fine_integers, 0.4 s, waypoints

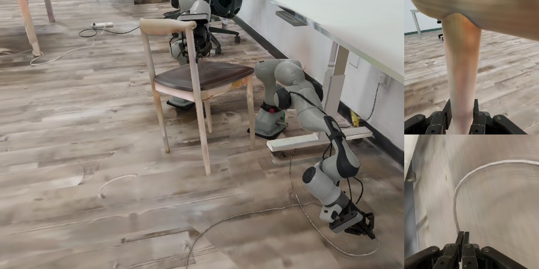R -557 -981 39, 16 -75 -64, -30 58 -76, 4. L -620 -188 595, -83 -43 -35, -43 90 -8, 31. Camera -1655 -947 1107, 68 47 -56, 57 -82 0
-55706,-98129,3923,-5442,27765,-13264,363,-62047,-18766,59548,3769,-19141,3691,3057

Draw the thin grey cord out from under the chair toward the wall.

-55704,-98129,3923,-5440,27760,-13277,3,-64845,-25179,55414,4088,-19479,2986,17
